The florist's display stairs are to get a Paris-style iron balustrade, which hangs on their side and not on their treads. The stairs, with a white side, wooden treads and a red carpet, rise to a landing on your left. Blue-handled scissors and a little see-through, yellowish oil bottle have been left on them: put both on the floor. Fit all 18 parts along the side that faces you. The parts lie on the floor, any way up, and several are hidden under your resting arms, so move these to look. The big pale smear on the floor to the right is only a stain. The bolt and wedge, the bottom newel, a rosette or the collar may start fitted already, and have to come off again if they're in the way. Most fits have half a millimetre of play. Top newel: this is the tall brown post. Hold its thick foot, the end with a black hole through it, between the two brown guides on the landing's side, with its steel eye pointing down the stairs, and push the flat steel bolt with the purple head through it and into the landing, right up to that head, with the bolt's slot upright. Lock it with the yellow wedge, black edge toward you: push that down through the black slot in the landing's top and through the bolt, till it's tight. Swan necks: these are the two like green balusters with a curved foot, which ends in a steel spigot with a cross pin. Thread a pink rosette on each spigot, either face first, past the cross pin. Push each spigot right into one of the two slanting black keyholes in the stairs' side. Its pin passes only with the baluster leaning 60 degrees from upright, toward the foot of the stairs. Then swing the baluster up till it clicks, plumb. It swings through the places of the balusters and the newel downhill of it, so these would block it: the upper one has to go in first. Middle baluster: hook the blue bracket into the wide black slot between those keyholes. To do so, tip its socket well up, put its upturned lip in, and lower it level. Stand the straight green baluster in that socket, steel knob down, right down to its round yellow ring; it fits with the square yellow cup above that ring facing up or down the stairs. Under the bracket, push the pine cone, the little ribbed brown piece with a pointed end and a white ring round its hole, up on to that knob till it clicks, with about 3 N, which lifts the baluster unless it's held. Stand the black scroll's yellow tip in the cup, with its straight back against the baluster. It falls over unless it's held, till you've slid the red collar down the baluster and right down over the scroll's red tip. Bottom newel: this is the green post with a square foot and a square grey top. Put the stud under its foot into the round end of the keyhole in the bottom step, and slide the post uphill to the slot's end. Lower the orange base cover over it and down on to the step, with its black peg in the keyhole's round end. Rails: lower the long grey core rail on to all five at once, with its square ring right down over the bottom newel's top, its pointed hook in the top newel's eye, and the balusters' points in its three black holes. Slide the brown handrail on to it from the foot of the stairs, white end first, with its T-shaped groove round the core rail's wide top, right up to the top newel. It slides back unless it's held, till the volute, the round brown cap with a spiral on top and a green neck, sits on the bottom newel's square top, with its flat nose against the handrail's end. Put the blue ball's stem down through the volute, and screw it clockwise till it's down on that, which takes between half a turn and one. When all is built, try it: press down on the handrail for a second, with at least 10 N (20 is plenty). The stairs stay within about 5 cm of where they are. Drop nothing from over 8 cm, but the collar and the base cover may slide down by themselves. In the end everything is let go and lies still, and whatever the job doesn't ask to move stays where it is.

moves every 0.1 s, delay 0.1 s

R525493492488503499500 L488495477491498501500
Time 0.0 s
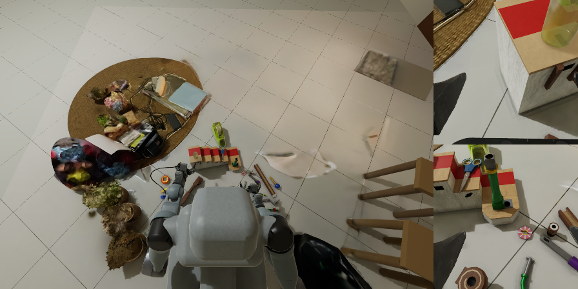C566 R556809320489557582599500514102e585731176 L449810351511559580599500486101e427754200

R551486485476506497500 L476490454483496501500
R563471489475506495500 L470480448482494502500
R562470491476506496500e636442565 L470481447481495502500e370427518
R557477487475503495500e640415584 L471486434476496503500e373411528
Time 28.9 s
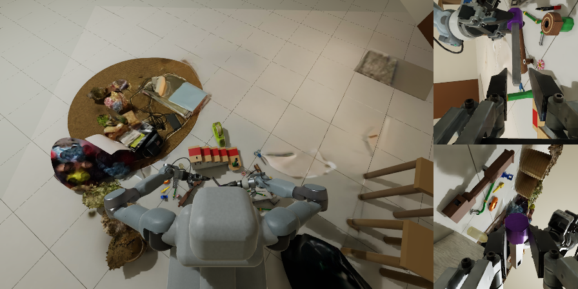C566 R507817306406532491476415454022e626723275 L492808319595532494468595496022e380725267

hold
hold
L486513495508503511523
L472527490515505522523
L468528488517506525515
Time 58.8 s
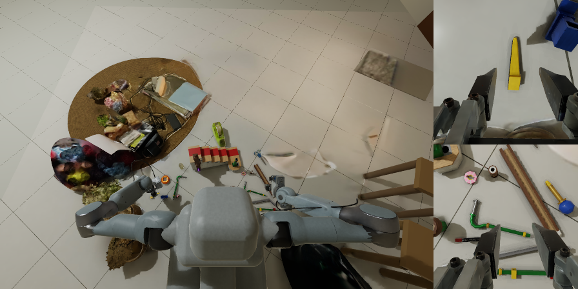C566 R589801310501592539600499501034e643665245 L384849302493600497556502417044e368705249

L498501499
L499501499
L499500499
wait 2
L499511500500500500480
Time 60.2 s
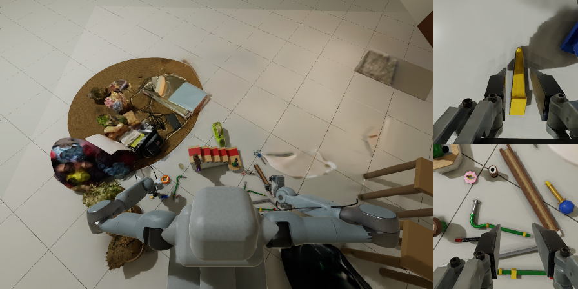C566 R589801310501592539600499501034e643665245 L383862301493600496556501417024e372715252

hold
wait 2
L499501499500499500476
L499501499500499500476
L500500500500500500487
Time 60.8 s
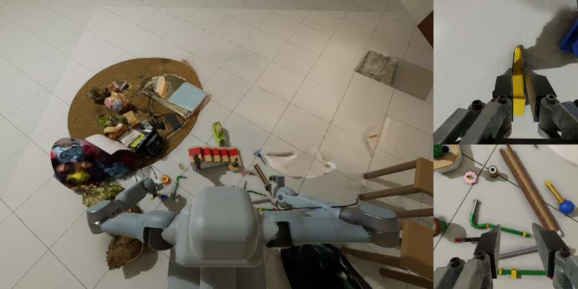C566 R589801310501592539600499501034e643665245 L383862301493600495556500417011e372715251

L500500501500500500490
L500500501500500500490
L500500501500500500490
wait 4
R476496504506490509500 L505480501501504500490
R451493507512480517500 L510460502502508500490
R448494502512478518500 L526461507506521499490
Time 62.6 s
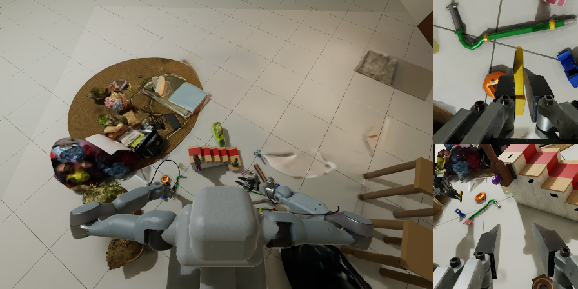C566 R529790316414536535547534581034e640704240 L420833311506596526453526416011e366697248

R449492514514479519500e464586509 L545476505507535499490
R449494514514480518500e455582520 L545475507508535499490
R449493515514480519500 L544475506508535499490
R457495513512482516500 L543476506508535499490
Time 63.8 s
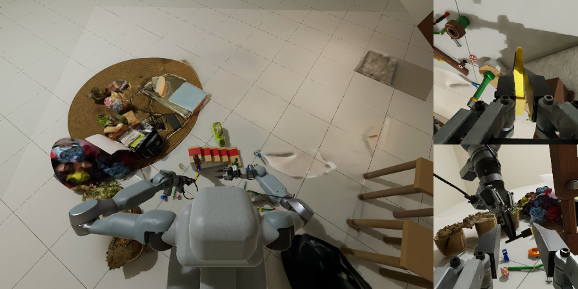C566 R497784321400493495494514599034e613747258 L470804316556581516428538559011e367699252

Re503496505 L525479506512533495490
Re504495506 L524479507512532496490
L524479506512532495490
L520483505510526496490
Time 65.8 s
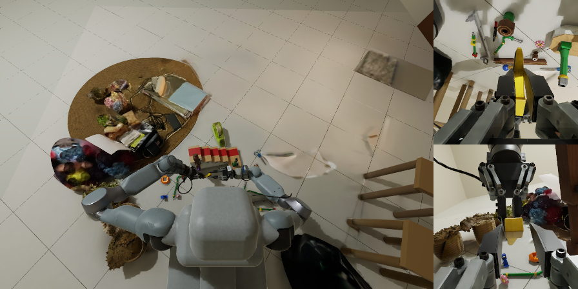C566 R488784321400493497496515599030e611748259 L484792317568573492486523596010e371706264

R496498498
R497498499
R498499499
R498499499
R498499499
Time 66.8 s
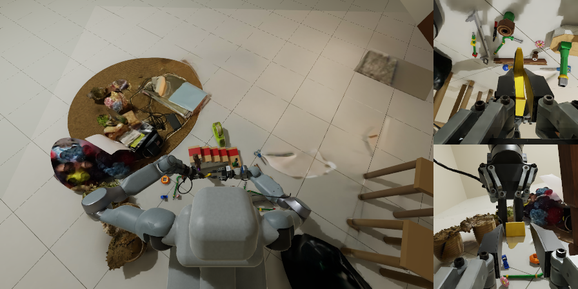C566 R487783320400493496495514599030e610749259 L484792317568573492486523596010e371706264

R500500500500500500470
R500500500500500500482
R501500500500500500483
R501500500500500500483
R500500500500500500483
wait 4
L500500500500500500514
L500500500500500500513
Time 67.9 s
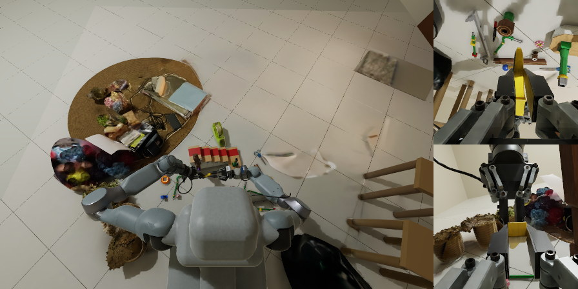C566 R487783320400493496495514599018e610749259 L484792317568573493486523596012e371706264

L500500500500500500510
hold
hold
hold
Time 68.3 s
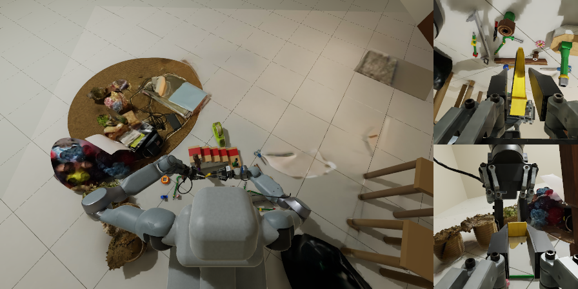C566 R487783320400493496495514599017e610749259 L484792317568573492486523596022e371705263

hold
L492492501
L484484501
L481479504
L482478504
L490487503
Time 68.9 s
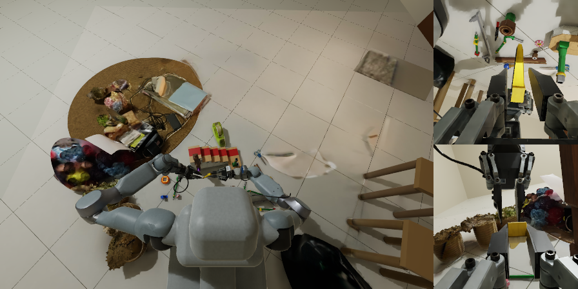C566 R487783320400493496495514599017e610749259 L477785317568573492486523596022e369701261

L497495503
hold
hold
R495499527504498493490 L496505500494488493540
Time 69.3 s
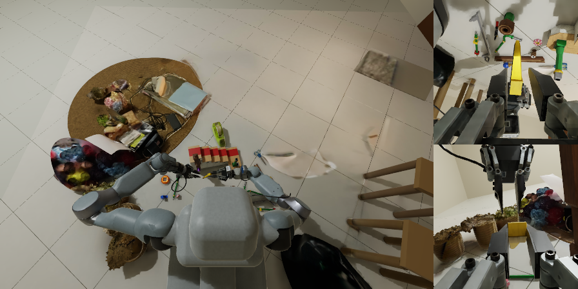C566 R487783320400493496495514599017e609748263 L477784318568573492486523596022e368699258

R489498554508495486490 L491511499487476486540
R487490572510494485490 L481522496482472486540
R488494568509494484490 L482522495482472486527
R484501564510494480490 L483522496482472487515
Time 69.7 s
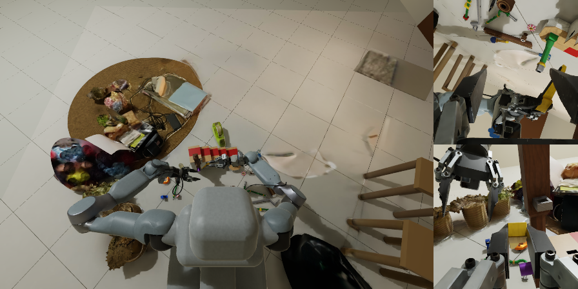C566 R483782340401513489489506599018e604745278 L475786319582557505463545581069e367696252

R479503560510494478490 L484521496481473488506
R466511535509495473490e465478549 L485519497480473489500
R458523512508496467490 L485518498480473490500
R460518495506496474490 L487516499479473492500
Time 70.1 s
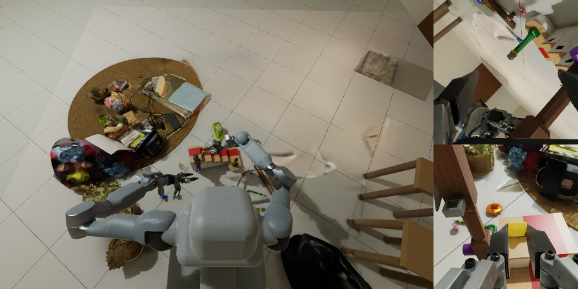C566 R470791360418556486483500599018e590736302 L468793321584545529446574540079e366694248

R468510495505497482490 L488515499477473493500
R487509498503499490490 L491511500477475492500
R495502498501499497490 L492511500477475492500
R502502501 L492510501475476493500
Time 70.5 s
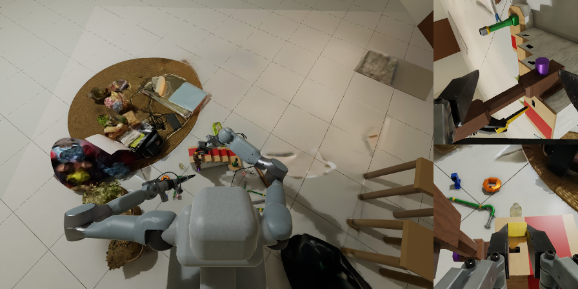C566 R462793359429569487480498598018e582732309 L463798324574549546449586490079e365692246

L494509500475477492500
R502502500 L494507503475478492500
R501502500 L494507503474479492500
L495504506474480491500
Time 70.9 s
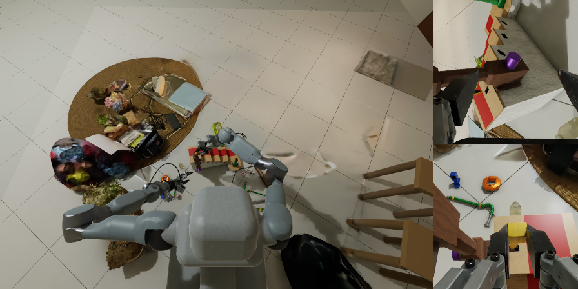C566 R462793359429569487480498598018e582732309 L458803325563561548471576441079e365691246

L495504507474481491500
L495504509474481490500
L494503510474481489500
Re502495503 L492504512474482488500
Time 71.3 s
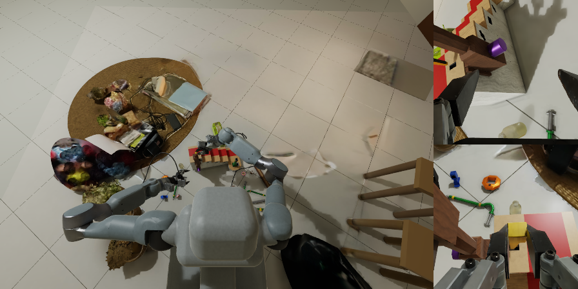C566 R462793359429569487480498598018e582732309 L456806327561570538503545411079e366693247

Re503494503 L492503513475483487500
R502500501 L492503514475483486500
R501499501 L491504514475483485500e504520504
L491504515476482483500e505523503
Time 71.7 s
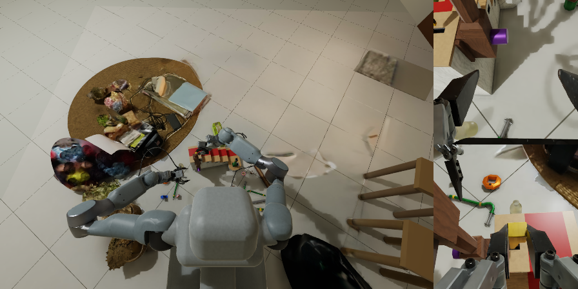C566 R463793359429570487480498598018e582731310 L455808330568569525532503405079e367698250

L490504514476482482500
L490504515478482481500
L491502518480481479500
L492501518482481477500
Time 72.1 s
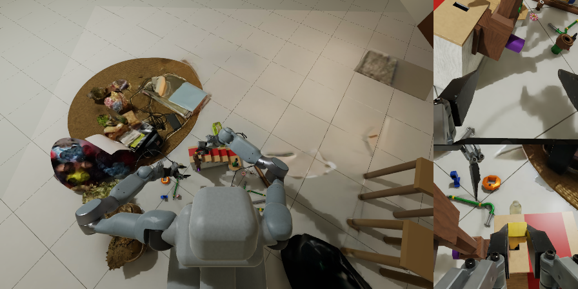C566 R462793359429569487480498598018e582730310 L454808335580556523548465420079e369707251

L493500520483481476500
L493499520484480476500
L493499521485480476500
L495500516488483479500
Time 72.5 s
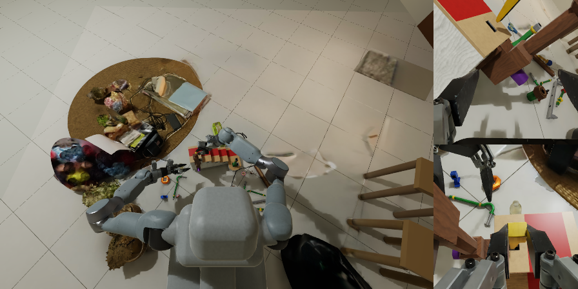C566 R462793359429569487480498598018e582730310 L453805344588528539545425452079e373717252

Re502495503 L496500514490485482500
Re502495503 L497501507494492491500
L498503501e503507495
L498500501e502504496
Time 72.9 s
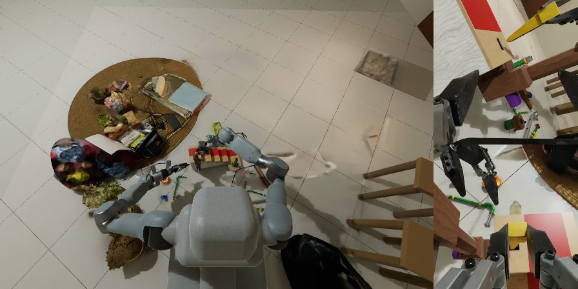C566 R462793359429569487480498598018e583729311 L452805347586519548539415464079e376723251

hold
hold
hold
hold
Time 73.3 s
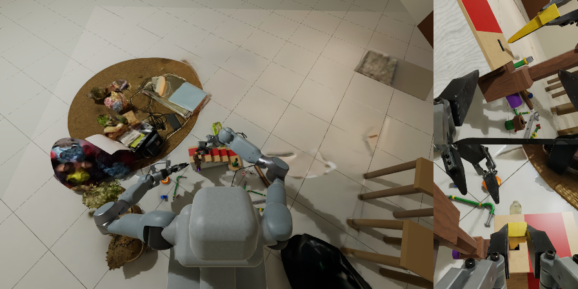C566 R462793359429569487480498598018e583729311 L452805347586519548539415465079e376724250

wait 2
R500502499
R500505499
R499507498500500499490
R500508498
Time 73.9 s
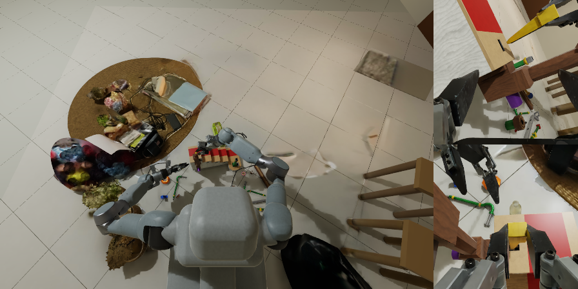C566 R462794359429570487480498598018e583729311 L452805347586519548539415465079e376724250

R499505498
R499503499
R499502499
R498501499
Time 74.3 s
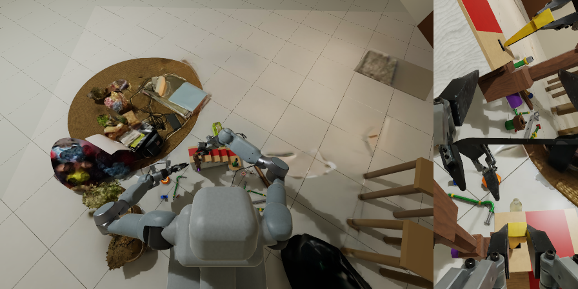C566 R462795358430570487480498598018e583730311 L452805347586519548539415465079e376724250

R498501499
R499501499
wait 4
R500501500
R500502500500500499490
R499503500
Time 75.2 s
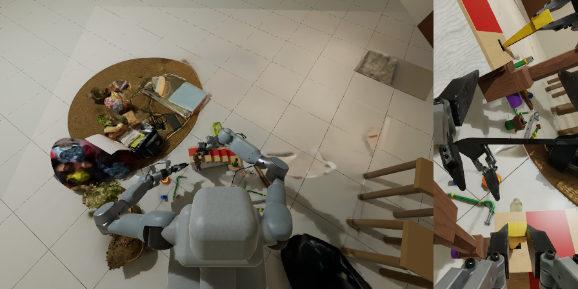C566 R462796358430570487480498598018e582730311 L452805347586519548539415465079e376724250

R499502500
R500503500
R500504500
R500505500
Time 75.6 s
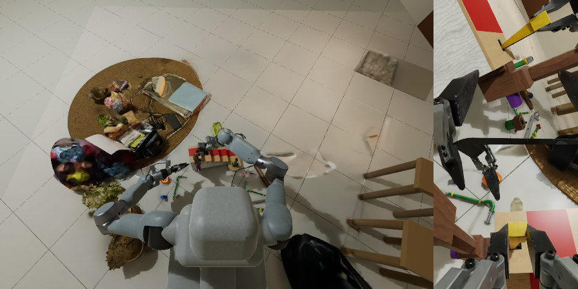C566 R462797358430570487480498598018e582730311 L452805347586519548539415465079e376724250

R500505500
R500504500
R500504500
R500503500
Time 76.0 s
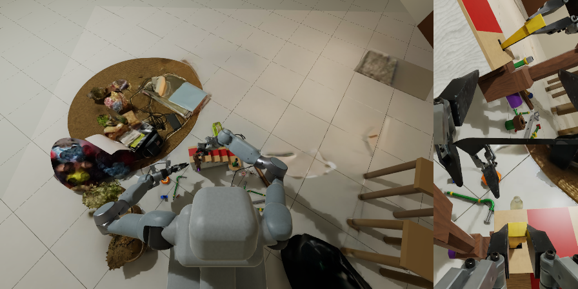C566 R462798358430570487480498598018e581730310 L452805347586519548539415465079e376724250

hold
hold
hold
R500505500
R500510500
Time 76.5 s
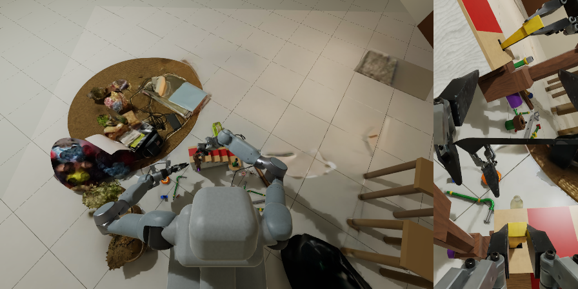C566 R462799358430570487480498598018e581731310 L452805347586519548539415465079e376724250

R501513499
R501512499
R501510499
R501509499
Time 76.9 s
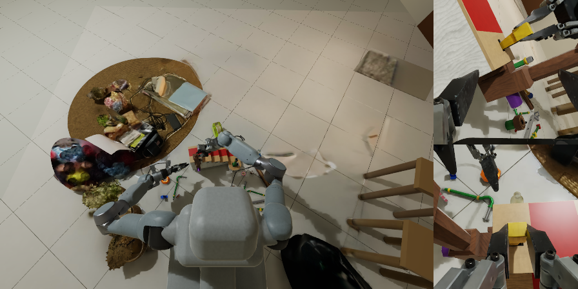C566 R462804358430570487480498598018e580732310 L452805347586519548539415465079e376724250

R502507499500501499490
R502506499
R502506499
R503508499
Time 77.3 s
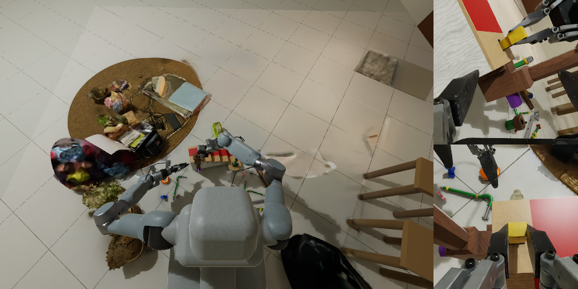C566 R462805358430571488481498598018e580733309 L452805347586519548539415465079e376724250

R503510498
R503510498
R504510498e499498502
R504510498499500498490e500497502
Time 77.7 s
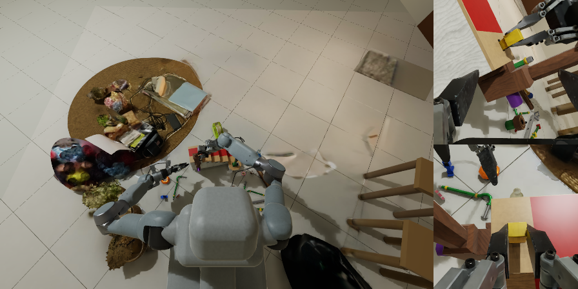C566 R462807358430570488481498598018e580733309 L452805347586519548539415465079e376724250

R504509498
R504508498
R504508498
R504508498
R504508498
R504508498
R504508498
R504508498
R504508498
R504508498
R504508498
R504508498
R504508498
R504508498499500498514
R504508498499500498513
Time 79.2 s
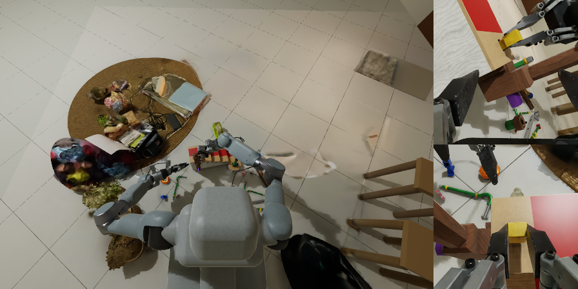C566 R462807358430571487481498598019e580733309 L452805347586519548539415465079e376724250

R504507498500500499511
hold
hold
hold
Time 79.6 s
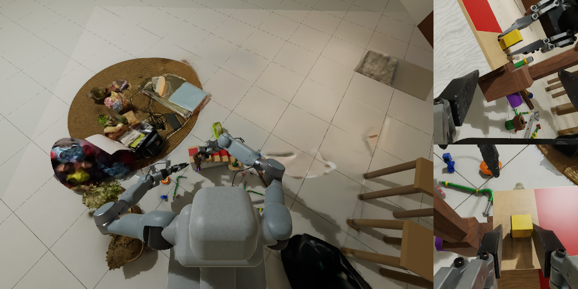C566 R463810357431571487481499598030e581732309 L452805347586519548539415465079e376724250

hold
R506490502
R511481504
R514475507
R512475506
R507485503
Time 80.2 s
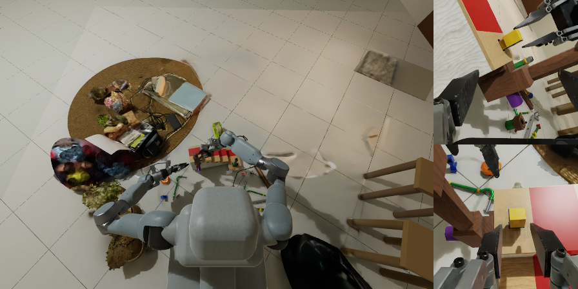C566 R468802359431572487481499598030e584730310 L452805347586519548539415465079e376724250

R501494500
R499499498
hold
hold
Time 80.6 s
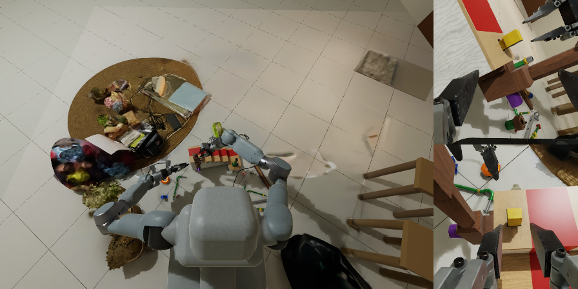C566 R469800359431571488481498598030e586729310 L452805347586519548539415465079e375723250

L490517487497500513466
L479533475493499526466
L477535466492499529476
L484533464492500528493
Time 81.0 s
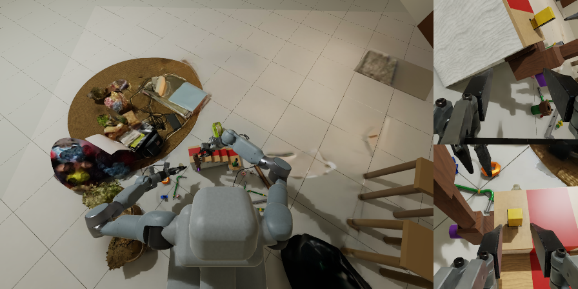C566 R469800359431571487481498598030e586729310 L442817340573548548565429472046e371713247

L484534464491500529500
L483534465491499529500
L484533465492499528500
L484534463491500528500
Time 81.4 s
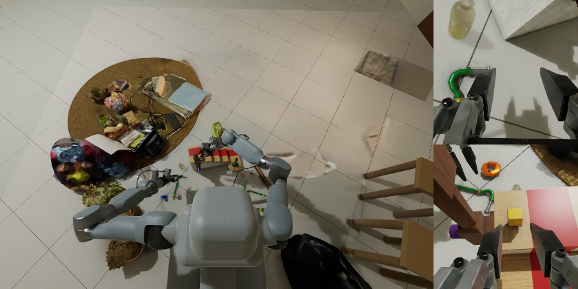C566 R469800359431571487481498598030e586729310 L431832327542581542591463481045e368705245

L483534465491500529500
L483534467492499529500
L488529471493499523500e512534497
L490525475494500519500e513534496
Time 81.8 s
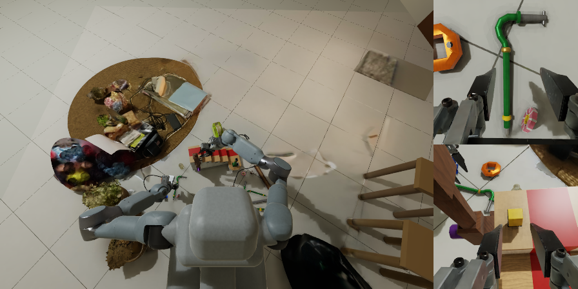C566 R469800359431571487481499598030e586729310 L422844315507594533599498484045e370710245

L493513488497499510500
L500504496
L497501499
L497501500
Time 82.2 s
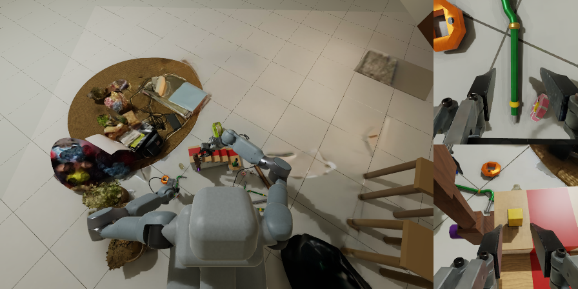C566 R469800359431571487481499598030e586729310 L421849311496595530598509485045e373718244

L498500500
hold
hold
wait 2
L500509502500500501479
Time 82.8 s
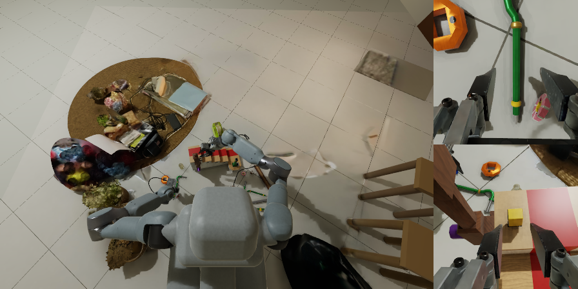C566 R469800359431571487481499598030e586729310 L420849311495595529598510485045e373718244

L499517505500500501479
L499521506499500500486
L497520505
L498519506
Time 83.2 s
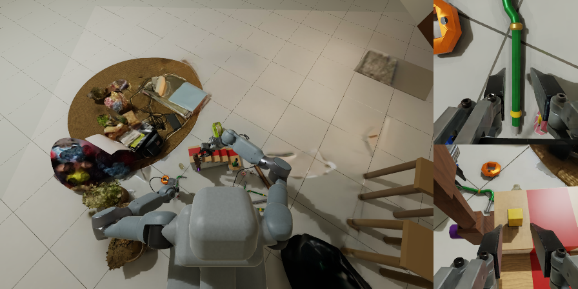C566 R469800359431571487481499598030e586729310 L420856313495596529598510485025e375723245

L499519505
L499515504
L498511503
L499506502
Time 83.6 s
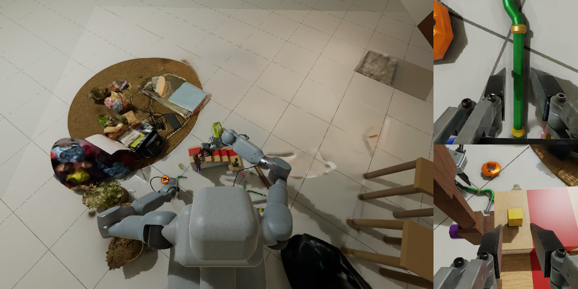C566 R469800359431571487481499598030e586729310 L420862314495596528598510485025e378727246

L500502501
hold
hold
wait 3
L501500501501500500475
